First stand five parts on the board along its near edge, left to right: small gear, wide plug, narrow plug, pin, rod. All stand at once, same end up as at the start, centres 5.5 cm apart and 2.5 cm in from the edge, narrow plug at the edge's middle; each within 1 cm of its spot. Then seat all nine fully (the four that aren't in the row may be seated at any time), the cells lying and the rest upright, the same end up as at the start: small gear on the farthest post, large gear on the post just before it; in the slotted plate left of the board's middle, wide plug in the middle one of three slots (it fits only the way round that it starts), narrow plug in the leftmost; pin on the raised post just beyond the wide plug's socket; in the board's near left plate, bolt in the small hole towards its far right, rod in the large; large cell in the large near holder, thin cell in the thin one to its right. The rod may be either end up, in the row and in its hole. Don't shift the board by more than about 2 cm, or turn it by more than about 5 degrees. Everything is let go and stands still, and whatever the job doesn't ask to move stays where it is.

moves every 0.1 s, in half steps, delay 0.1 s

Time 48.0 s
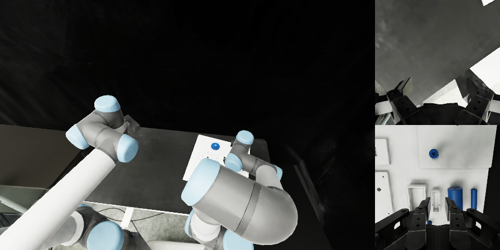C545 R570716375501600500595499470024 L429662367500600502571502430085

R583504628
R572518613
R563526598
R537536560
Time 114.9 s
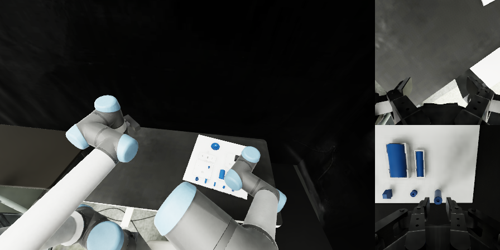C545 R571718353501600500595499470028 L429662367500600502571502430085

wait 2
R488484505
R475468508
R428462524
R390468534
R355484545
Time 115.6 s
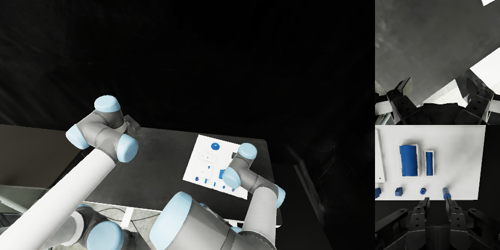C545 R563713355500600499595499470028 L429662367500600502571502430085

R351494547
R347510549
R349518549
R370542541
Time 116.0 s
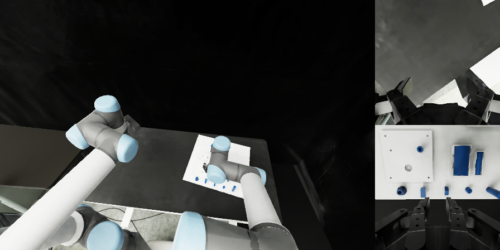C545 R536713363501600499595499470028 L429662367500600502571502430085

R390558534
R436562520
R467552511
R494528503
